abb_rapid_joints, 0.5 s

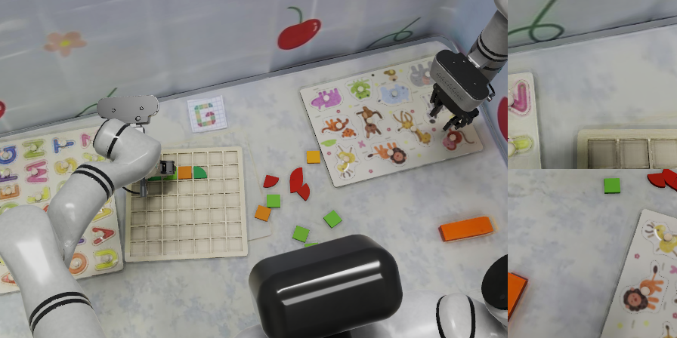R joints 52 68 -119 -34 -90 -92 59, 374 -380 132, -6 16 -98, 94 35 0, 30. L joints -65 -94 141 54 110 58 -212, 458 145 29, 25 -6 -97, -23 -97 0, 34. Camera -47 97 1212, 36 -11 -93, -28 -96 0
T_ROB_R: MoveAbsJ [52.3,67.8,-118.9,-33.6,-90.0,-91.5,59.5], vmax, fine, tool0;
T_ROB_R: g_MoveTo 30.2;
T_ROB_L: MoveAbsJ [-64.5,-93.7,141.2,53.8,109.8,58.5,-212.4], vmax, fine, tool0;
T_ROB_L: g_MoveTo 34.3;

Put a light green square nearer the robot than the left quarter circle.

T_ROB_R: g_MoveTo 30.1;
T_ROB_L: MoveAbsJ [-65.3,-93.2,144.9,73.6,120.3,62.5,-234.6], vmax, fine, tool0;
T_ROB_L: g_MoveTo 35.9;
